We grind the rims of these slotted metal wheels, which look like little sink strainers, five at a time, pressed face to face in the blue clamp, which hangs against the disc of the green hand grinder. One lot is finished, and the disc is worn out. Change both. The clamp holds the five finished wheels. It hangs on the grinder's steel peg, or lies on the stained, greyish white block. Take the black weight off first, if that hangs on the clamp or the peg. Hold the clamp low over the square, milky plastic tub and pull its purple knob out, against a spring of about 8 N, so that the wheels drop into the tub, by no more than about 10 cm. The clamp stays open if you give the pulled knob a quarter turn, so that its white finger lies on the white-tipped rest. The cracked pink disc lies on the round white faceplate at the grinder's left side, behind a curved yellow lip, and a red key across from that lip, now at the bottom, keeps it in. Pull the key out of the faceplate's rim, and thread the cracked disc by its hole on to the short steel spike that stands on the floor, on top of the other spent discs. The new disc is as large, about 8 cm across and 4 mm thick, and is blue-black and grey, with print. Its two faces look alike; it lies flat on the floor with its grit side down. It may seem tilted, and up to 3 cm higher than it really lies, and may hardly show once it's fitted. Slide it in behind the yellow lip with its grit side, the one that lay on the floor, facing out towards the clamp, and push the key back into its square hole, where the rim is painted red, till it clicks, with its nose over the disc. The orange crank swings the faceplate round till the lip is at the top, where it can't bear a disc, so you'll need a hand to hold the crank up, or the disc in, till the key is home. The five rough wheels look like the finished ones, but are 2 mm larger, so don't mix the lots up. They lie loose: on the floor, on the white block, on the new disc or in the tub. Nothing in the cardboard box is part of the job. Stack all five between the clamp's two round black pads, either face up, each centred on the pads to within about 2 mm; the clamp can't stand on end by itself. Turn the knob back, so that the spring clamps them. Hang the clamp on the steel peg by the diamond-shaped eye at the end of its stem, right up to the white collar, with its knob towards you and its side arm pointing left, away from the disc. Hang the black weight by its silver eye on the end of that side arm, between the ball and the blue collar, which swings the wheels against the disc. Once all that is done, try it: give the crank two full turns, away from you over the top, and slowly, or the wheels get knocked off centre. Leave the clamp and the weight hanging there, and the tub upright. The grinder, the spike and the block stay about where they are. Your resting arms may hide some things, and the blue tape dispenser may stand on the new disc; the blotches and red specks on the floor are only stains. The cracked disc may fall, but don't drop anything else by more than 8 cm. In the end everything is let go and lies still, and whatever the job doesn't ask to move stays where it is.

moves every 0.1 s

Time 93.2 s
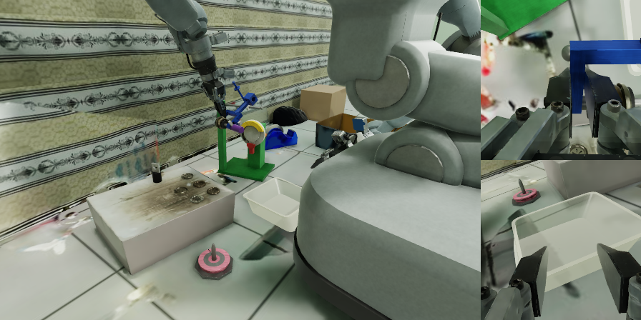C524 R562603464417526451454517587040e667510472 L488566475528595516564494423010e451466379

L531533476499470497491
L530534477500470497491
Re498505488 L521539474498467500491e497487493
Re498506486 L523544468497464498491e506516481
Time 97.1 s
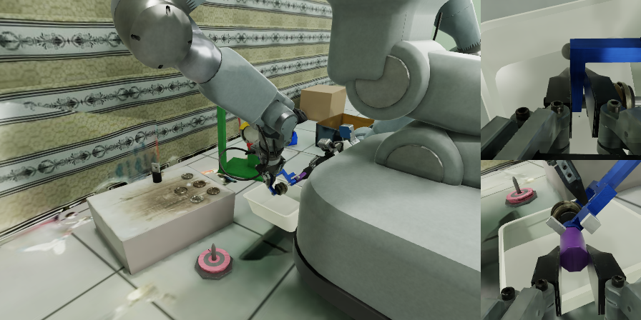C524 R549608457417526451453516587019e657520458 L522613449504591541583474549010e468497358

hold
R504498502
R509497505
R513496507
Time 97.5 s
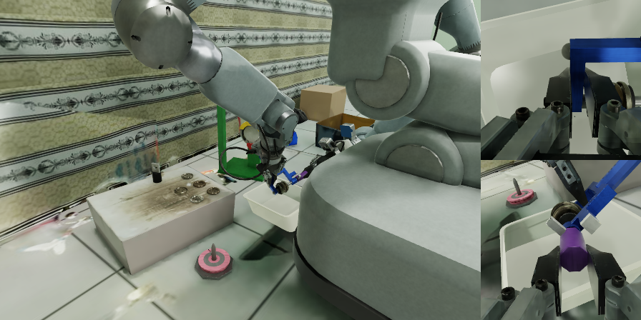C524 R550607458417526451454516587019e658519459 L523612450505591542583473548010e468498359

R515496508 L497502498
R515497509 L494503497
R515498508 L493503496
R511500506e503499496 L492504496
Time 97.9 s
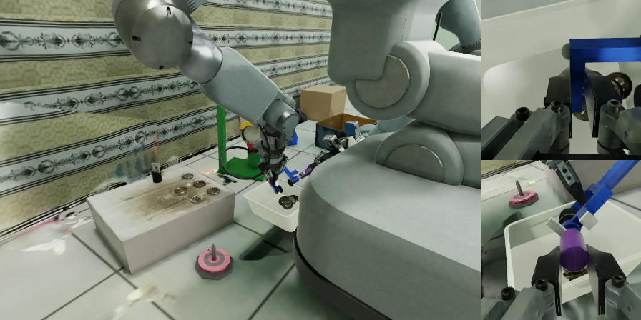C524 R554605460417525451453516587019e660518460 L524612450506590543583472548010e468498359

R507501504e500500495 L492504495
R504502502 L492504495
R504502502 L492504495
R504502502 L492504495
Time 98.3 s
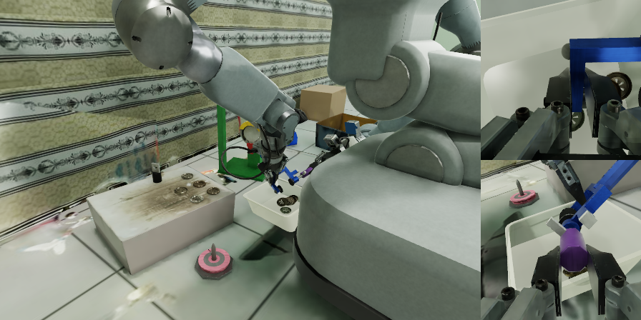C524 R554605460417525451453515587019e660518459 L524612450506590543583472548010e468498359

R504502502 L492504495
R504502502 L492504495
R504502502 L492504495
R504502502 L492504496
R504502502 L492504495
R504502502 L492504495
R504502502 L492504495
R504502502 L492504495
R505502502 L492504496
R507501503 L492504495
R507501503496502497490 L492504495
R506502503491503494490 L492504495
R505502502484505489490 L492504495
R505502502478506486490 L492504495
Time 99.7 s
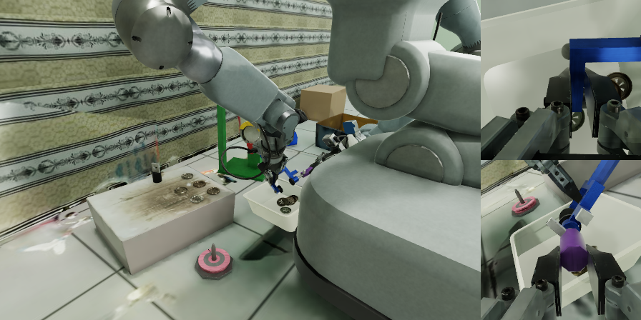C524 R555605461416525451461536585019e661517459 L524612450506590543583472548010e468498359

R505502502471508482490 L492504495
R505503502465510479490 L492504495
R505502501463511477490 L492504495
R505502501462511476490 L492504495
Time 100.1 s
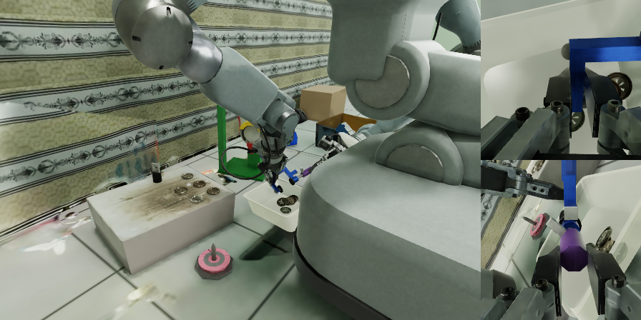C524 R555605461416525451491581557019e661517459 L524612450506590543583472548010e468498359

R505502501463511477490 L492504495
R505502501464511478490 L492504495
R505502501471509482490e503497504 L492504496
R505502501477507486490e506495512 L492504496
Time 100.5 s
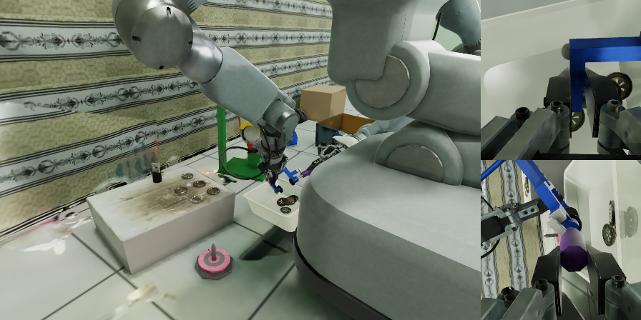C524 R555605461416525451522597513019e661517459 L524612450506590543583472548010e468498359

R505502501484504490490 L492504495
R504502501489502493490 L492504495
R500503498495501496490 L492504495
R496505496 L492504495
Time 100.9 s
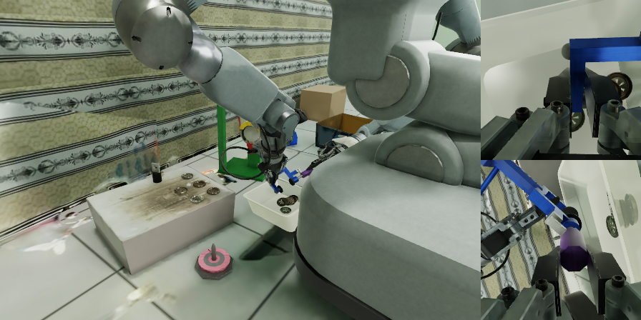C524 R554605460416525451529596499019e663515466 L524612450505590543583472548010e468498359

R494505495e499498515 L492504495
R495504496e499497520 L494503496
R499503498 L498501498
R500502499
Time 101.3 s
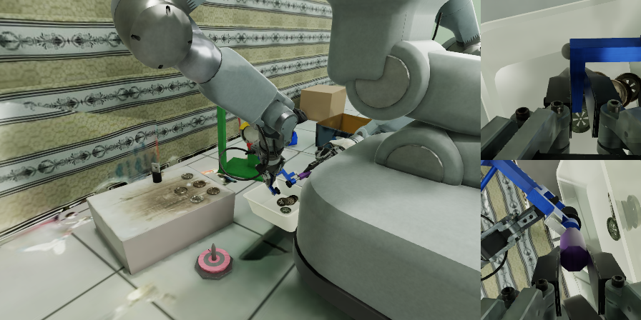C524 R552606459416525451530596499019e662514470 L522613449504591542583474549010e468497358

R501501500500499499522
R501501500500500499522e501494519
R501501501500500500519e501495519
R503503498501498499506 L506497503
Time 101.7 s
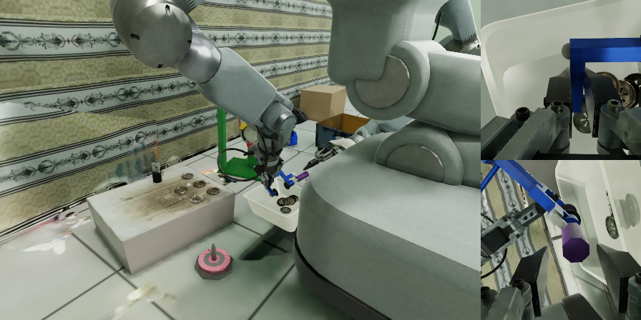C524 R552607459417526451530595499039e662513474 L521614448503591541583475549010e468497358

L506498503
L504498502
L502499501
hold
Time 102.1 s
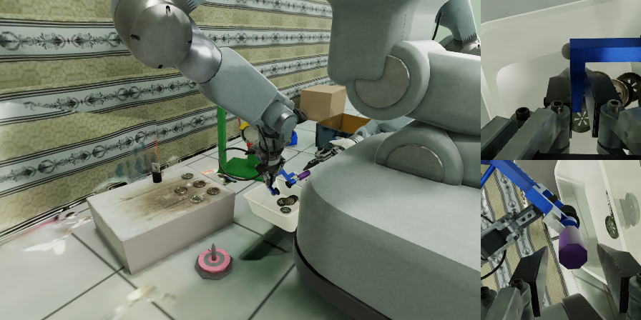C524 R552607459417526451530595499040e662513474 L522613449504591542583474549010e468497358

hold
hold
hold
hold
R507497504 L500497493502499500491
